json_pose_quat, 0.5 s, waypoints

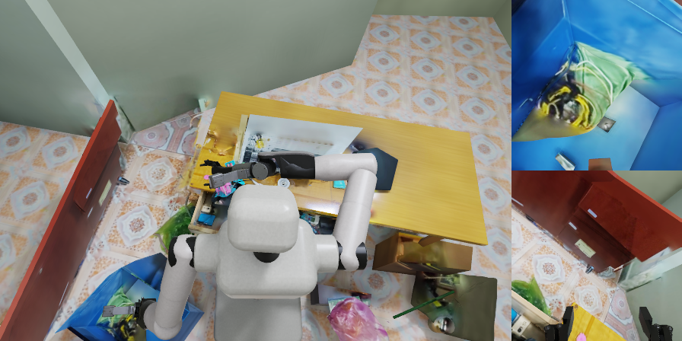R 331 224 833, 15 86 -49, 81 18 56, 69. L -136 573 300, -1 38 -92, 100 7 2, 23. Camera -155 39 1829, 45 -1 -89, 1 -100 2
{"right": {"position": [0.331, 0.224, 0.833], "rotation": [0.175, -0.429, -0.748, -0.475], "gripper": 0.069}, "left": {"position": [-0.136, 0.573, 0.300], "rotation": [0.135, -0.667, -0.719, -0.139], "gripper": 0.023}}

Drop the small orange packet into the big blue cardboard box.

{"right": {"position": [0.331, 0.223, 0.833], "rotation": [0.174, -0.429, -0.748, -0.475], "gripper": 0.070}, "left": {"position": [-0.172, 0.518, 0.268], "rotation": [0.157, -0.642, -0.745, -0.085], "gripper": 0.016}}
